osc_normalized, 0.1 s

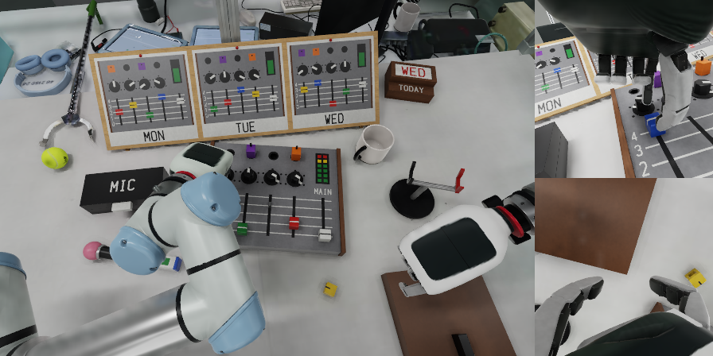R 208 -320 149, 0 0 -100, -26 97 0, 49, tips 29 99 208, 31 161 208, 11 102 144, -14 105 142, -31 108 141. L 499 81 83, 0 0 -100, 98 -20 0, 46, tips -31 93 214, -34 152 215, -14 98 148, 10 103 143, 26 109 141. Camera 157 -4 779, 46 -5 -89, -12 -99 0

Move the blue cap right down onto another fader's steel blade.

[0.000, 0.000, 0.000, 0.000, 0.000, 0.000, -0.13, 0.000, 0.000, 0.000, 0.000, 0.000, 0.000, 0.000, 0.000, 0.000, 0.000, 0.000, 0.000, 0.000, 0.000, 0.000, 0.000, 0.001, -0.022, 0.000, 0.000, 0.000, -0.12, 0.000, 0.000, 0.000, 0.000, 0.000, 0.000, 0.000, 0.000, 0.000, 0.000, 0.000, 0.000, 0.000, 0.000, 0.000]
